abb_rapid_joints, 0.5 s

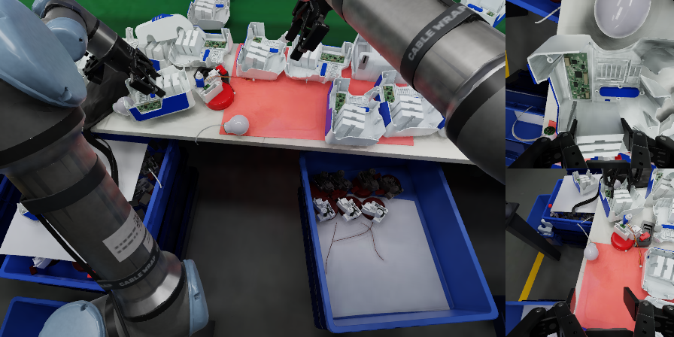R joints -62 -122 -68 -80 121 -75, 627 26 245, -24 45 -86, 96 24 -14, 68. L joints -59 -118 -94 -71 64 -78, 621 392 87, 5 -49 -87, 93 35 -14, 59. Camera 75 -10 755, 43 14 -89, 15 -99 -8
T_ROB_R: MoveAbsJ [-62.4,-121.7,-68.1,-80.3,120.6,-74.8], vmax, fine, tool0;
T_ROB_R: g_MoveTo 67.8;
T_ROB_L: MoveAbsJ [-58.6,-118.3,-93.9,-71.5,63.7,-78.3], vmax, fine, tool0;
T_ROB_L: g_MoveTo 58.8;

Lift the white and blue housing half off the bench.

T_ROB_R: g_MoveTo 68.0;
T_ROB_L: MoveAbsJ [-61.4,-108.7,-91.1,-83.0,63.3,-80.4], vmax, fine, tool0;
T_ROB_L: g_MoveTo 18.7;
